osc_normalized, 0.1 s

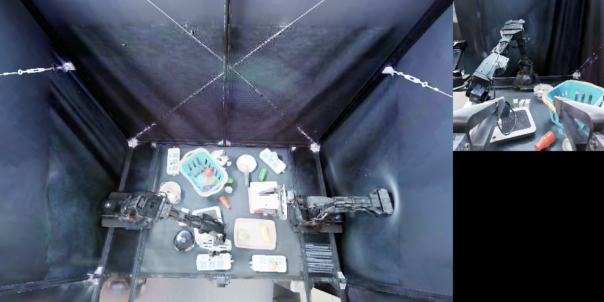R 5 -170 285, 2 100 -2, 100 -2 -3, 62. L -218 48 55, -41 18 -89, 3 98 18, 0. Camera -223 3 1253, 44 -1 -90, 2 -100 2

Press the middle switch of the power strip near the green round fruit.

[0.000, 0.000, 0.000, 0.000, 0.000, 0.000, -1.00, 0.000, 0.000, 0.000, 0.000, 0.000, 0.000, 1.00]
